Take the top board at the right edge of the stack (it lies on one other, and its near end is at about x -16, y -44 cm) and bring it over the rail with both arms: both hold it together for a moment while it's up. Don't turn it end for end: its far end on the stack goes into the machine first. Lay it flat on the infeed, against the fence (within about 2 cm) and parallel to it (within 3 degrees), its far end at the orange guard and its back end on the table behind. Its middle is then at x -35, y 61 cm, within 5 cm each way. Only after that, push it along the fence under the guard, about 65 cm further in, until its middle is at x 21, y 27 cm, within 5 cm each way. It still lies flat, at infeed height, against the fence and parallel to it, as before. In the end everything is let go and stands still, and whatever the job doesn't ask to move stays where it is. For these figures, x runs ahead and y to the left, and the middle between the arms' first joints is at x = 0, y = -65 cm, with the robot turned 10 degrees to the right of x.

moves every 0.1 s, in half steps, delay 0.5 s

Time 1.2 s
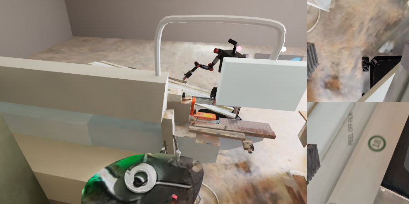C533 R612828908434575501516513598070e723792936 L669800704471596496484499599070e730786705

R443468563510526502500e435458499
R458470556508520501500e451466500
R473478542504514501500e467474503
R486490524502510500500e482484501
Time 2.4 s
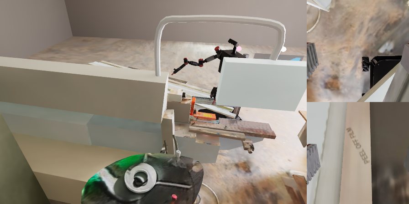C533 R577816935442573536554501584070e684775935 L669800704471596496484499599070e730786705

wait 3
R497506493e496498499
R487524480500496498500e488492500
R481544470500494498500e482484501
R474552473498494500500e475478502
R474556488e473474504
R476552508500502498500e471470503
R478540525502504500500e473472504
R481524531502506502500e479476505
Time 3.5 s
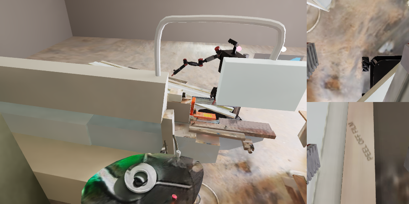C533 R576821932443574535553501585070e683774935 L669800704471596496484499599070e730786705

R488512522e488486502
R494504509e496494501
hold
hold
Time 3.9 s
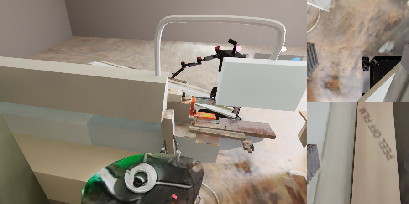C533 R571833930443575534552501585070e677769936 L669800704471596496484499599070e730786705

hold
hold
R503508505
R505516507
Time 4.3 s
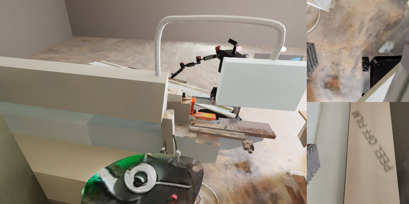C533 R569836934444574536554501584070e675766936 L669800704471596496484499599070e730786705

R503516507
R503514507e512516492
R505514505e512518490
R505514505
R503512505
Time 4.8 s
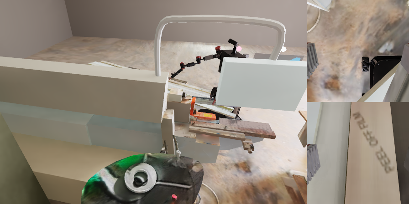C533 R569836934443574536554501584070e675766936 L669800704471596496484499599070e730786705

R501508504
R502508502
R500508500
R500508500
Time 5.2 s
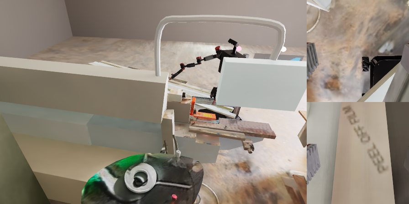C533 R570839937444574536555501584070e677769935 L669800704471596496484499599070e730786705

R500508500
R500508500
R500506498e506510489
R500506498e506510489
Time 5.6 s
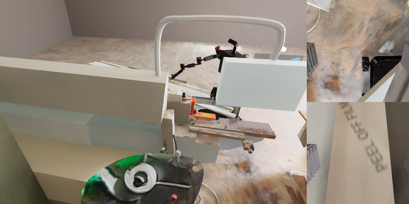C533 R570841937443574536555501584070e677769935 L669800704471596496484499599070e730786705

R500508500
R500506500
R500504498
R500506500
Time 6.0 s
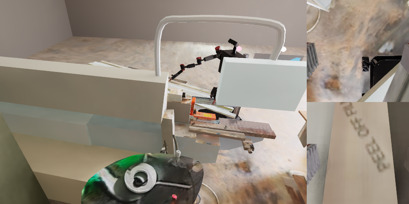C533 R570843938443574536555501584070e677770934 L669800704471596496484499599070e730786705

R500506500
R500506500
R500506500
hold
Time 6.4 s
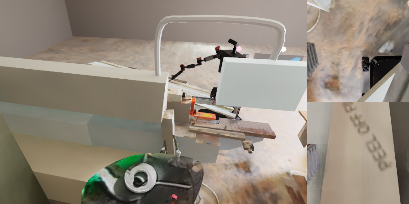C533 R570844937444574536555501584070e678771933 L669800704471596496484499599070e730786705

hold
hold
hold
hold
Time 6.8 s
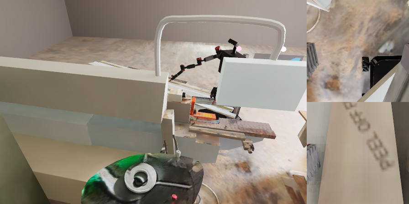C533 R570845937443574536555501584070e678771932 L669800704471596496484499599070e730786705

R500506500
R498510498
R498510498
R500508500
R500504500500500500460
R500500500500500500460
R500500498500500500460
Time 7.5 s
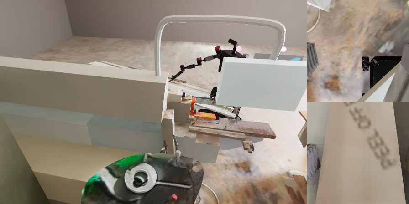C533 R570847937444574536555501584070e678771932 L669800704471596496484499599070e730786705

R500500500500500500460
R500500500500500500460
R500500500500500500460
R500494500
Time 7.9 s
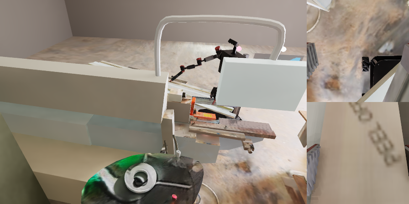C533 R570848937444574536554501584059e677771931 L669800704471596496484499599070e730786705

R500486500
R502480500
R498474500
R496482501
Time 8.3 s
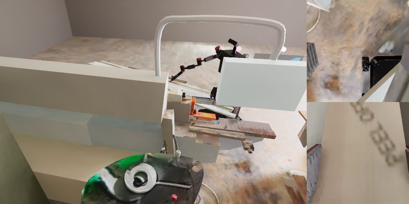C533 R570848937443574536554501584058e678771931 L669800704471596496484499599070e730786705

R496494499
R496496499e503506492
R496496499
R496496499
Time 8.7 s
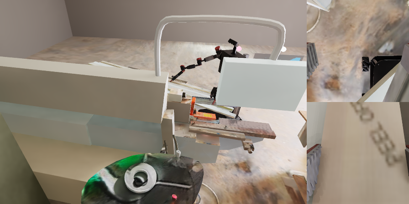C533 R572847937445575536554499584058e678772932 L669800704471596496484499599070e730786705

R496496499
hold
hold
hold
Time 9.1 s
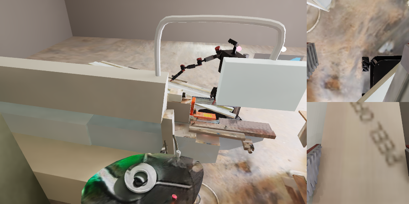C533 R572846937445575536555500584058e678772932 L669800704471596496484499599070e730786705

hold
hold
R509494495
R518488489
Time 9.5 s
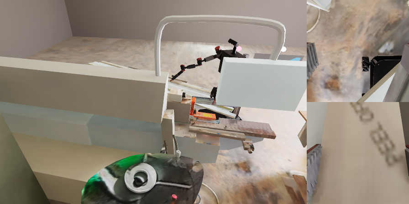C533 R572846937445575536555500584058e679772932 L669800704471596496484499599070e730786705

R520488487
R520488487
R520488487500500498490
R520488487
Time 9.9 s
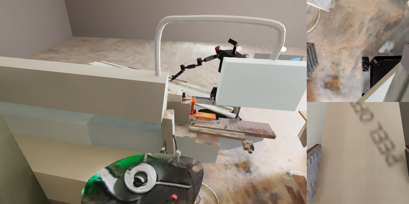C533 R572845937445575536555500584058e679772932 L669800704471596496484499599070e730786705

R520488487498500498490
R520488489
R520488489
R520490487
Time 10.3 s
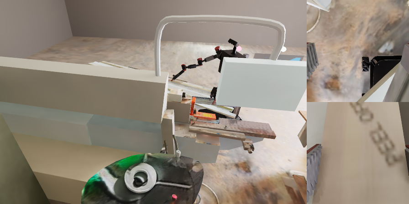C533 R576842934445575536555500584058e682774935 L669800704471596496484499599070e730786705

R521490485498500498490
R521488485
R521488485
R523490486
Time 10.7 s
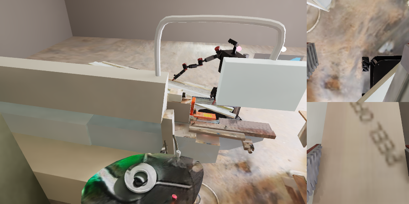C533 R580839931445576535555500584058e684775937 L669800704471596496484499599070e730786705

R520490487498500498490
R518488487
R521490485
R521492483500502498490
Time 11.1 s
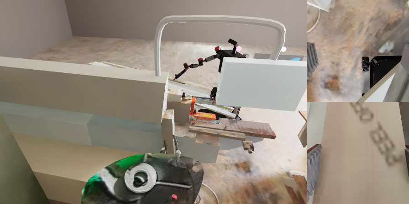C533 R585837928446577535555500584058e685775938 L669800704471596496484499599070e730786705

R521490485
R519490483498500498490
R519490485
R521490485
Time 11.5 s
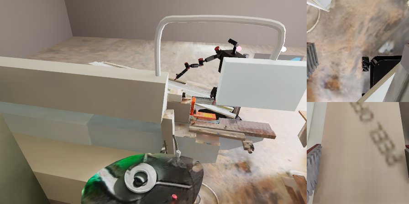C533 R589834925447577534555501584058e687776939 L669800704471596496484499599070e730786705

R521490483498502498490
R519490483
R519492483
R519492483
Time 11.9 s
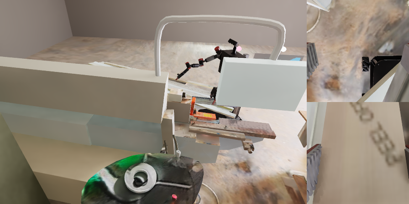C533 R593831921448578534555500584058e687777939 L669800704471596496484499599070e730786705

R519492483498502498490
R519492483
R519492481
R519490481
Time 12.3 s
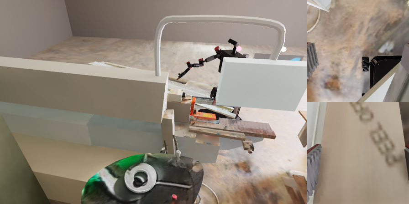C533 R597829918449579534555499584058e688777939 L669800704471596496484499599070e730786705

R519492483498500498490
R517492483
R517492481
R519494481498502498490
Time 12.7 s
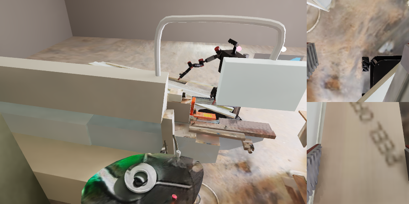C533 R601827914450579534555499583058e688778938 L669800704471596496484499599070e730786705

R519494481
R517492481
R520492479
R520494479
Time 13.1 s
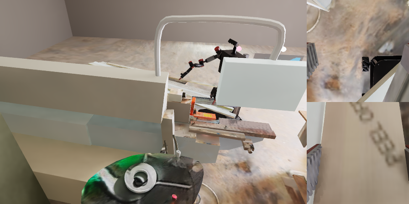C533 R605825910450580534556500583058e688778936 L669800704471596496484499599070e730786705

R517494481498500498490
R517494483
R519494481
R518494479498502498490
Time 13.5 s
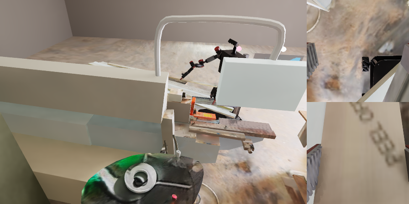C533 R609824906451581534556499583058e688779934 L669800704471596496484499599070e730786705

R518494479
R518494479
R520494479
R520494479498502498490
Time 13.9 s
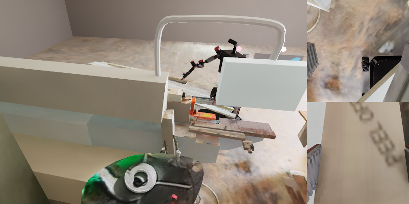C533 R612822902452581533556500583058e688780932 L669800704471596496484499599070e730786705

R518496479
R518496479
R518494479498500498490
R518496479
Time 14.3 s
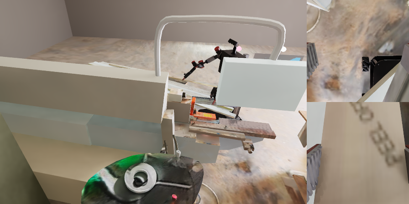C533 R616820897453582533557500582058e687780929 L669800704471596496484499599070e730786705

R518496479498502498490
R518496479
R518496477
R520496479
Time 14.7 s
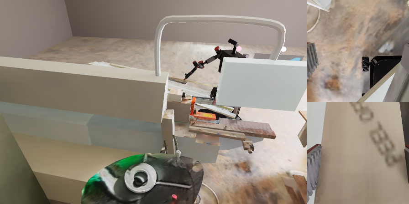C533 R619819893453582532557500582058e687781926 L669800704471596496484499599070e730786705

R520496479498502498490
R518496479
R518496479
R518496479498502498490
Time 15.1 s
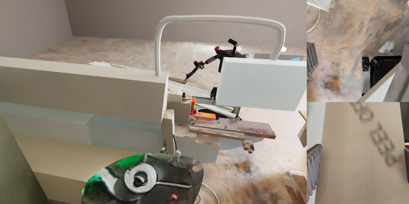C533 R623818888455583532557500582058e686781922 L669800704471596496484499599070e730786705

R518496477
R518496477
R518498479498500498490
R518498479
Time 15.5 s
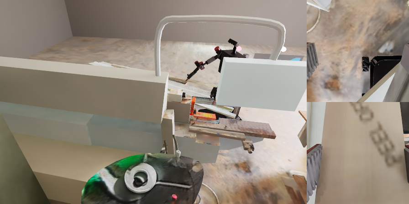C533 R627817883455584532558500582058e686782918 L669800704471596496484499599070e730786705

R520496479498502498490
R518496477
R518498477 L498490502
R518498479 L496482501500504498500
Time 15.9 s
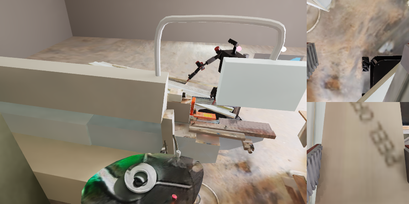C533 R630816879456584531558500581058e686782914 L669800704471596496484499599070e730786705

R518498479498502498490 L496478501
R520498477 L496476501498504500500
R520498477 L496478501
R518498479498502498490 L496478501500504498500
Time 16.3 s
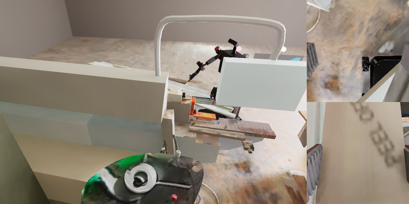C533 R633815874457585531559500581058e686782910 L669800704471596496484500599070e729786705

R518498479 L495478503
R518498479 L493478503500504498500
R520498479499502496490 L495480505498506498500
R520498479 L494482511498508498500
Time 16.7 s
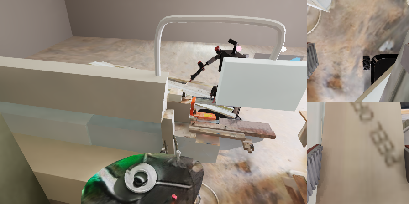C533 R637814869458585531559500581058e686782906 L668795704472596496487500599070e725783705

R518498477 L494484513501510496500
R520498477 L494484511501510496500e482482487
R520498477 L496484512498508498500e484482485
R520500479498500498490 L496482512498508498500
